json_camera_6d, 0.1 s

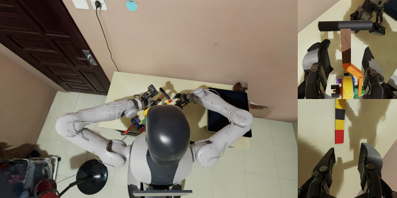R 230 5 1201, -62 15 77, -54 -80 -28, 40. L 61 -9 965, 73 -26 63, 55 77 -33, 52. Camera 1227, -1 -34 -94
{"right": {"position": [0.230, 0.005, 1.201], "rotation": [-0.578, 0.584, -0.570, -0.535, -0.799, -0.275], "gripper": 0.040}, "left": {"position": [0.061, -0.009, 0.965], "rotation": [0.398, -0.588, -0.704, 0.552, 0.767, -0.328], "gripper": 0.052}}

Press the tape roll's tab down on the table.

{"right": {"position": [0.229, 0.002, 1.199], "rotation": [-0.577, 0.587, -0.567, -0.533, -0.797, -0.282], "gripper": 0.040}, "left": {"position": [0.060, -0.010, 0.956], "rotation": [0.391, -0.584, -0.712, 0.552, 0.768, -0.326], "gripper": 0.052}}
